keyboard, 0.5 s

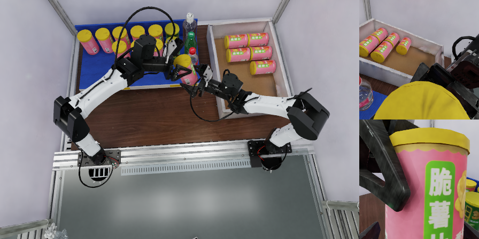R 21 782 454, -89 1 45, 45 0 89, 89. L 15 731 469, 92 36 16, 28 -29 -92, 68. Camera 1031, -1 95 32, 100 1 0

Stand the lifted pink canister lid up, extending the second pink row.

R> d36 f10 w5 i2 e3 l5 L> a38 r9 w9 q2 j1 x10
